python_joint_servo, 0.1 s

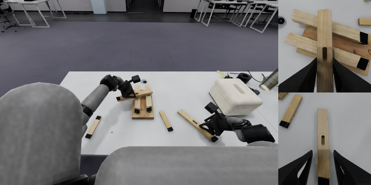R joints 47 41 39 -149 1 50 -60, 360 -292 60, 45 35 -82, 61 -80 0, 50. L joints -14 30 -22 -104 -17 39 -67, 557 95 76, 17 -54 -82, -95 -32 2, 34. Torso joints 640. Base. Camera 63 61 613, 69 0 -72, 0 -100 0
right.servo_j([0.813, 0.716, 0.684, -2.601, 0.023, 0.874, -1.051])
right.gripper.move(0.050)
left.servo_j([-0.246, 0.521, -0.377, -1.822, -0.292, 0.687, -1.165])
left.gripper.move(0.034)
torso.move(0.640)
base.move(0.000, 0.000, 0.000)

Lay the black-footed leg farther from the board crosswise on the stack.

right.servo_j([0.827, 0.728, 0.692, -2.601, 0.044, 0.867, -1.040])
right.gripper.move(0.051)
left.servo_j([-0.293, 0.475, -0.400, -1.754, -0.315, 0.634, -1.188])
left.gripper.move(0.019)
